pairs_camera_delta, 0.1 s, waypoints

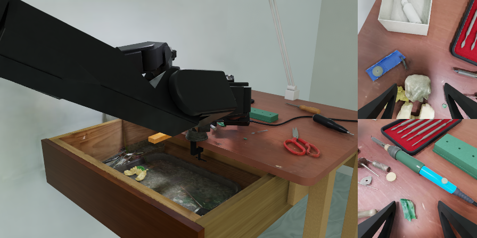R 141 8 1019, 0 36 93, 100 1 0, 64. L -38 -91 1149, 17 65 74, 93 14 -35, 71. Camera 352, 0 -95 -33

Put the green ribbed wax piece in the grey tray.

R: position x=+0 y=+3 z=+1 rotation rx=-0.4 ry=-0.4 rz=+0.1 grip=+1 | L: position x=+0 y=+1 z=-1 rotation rx=+0.0 ry=+0.5 rz=-0.4 grip=+2
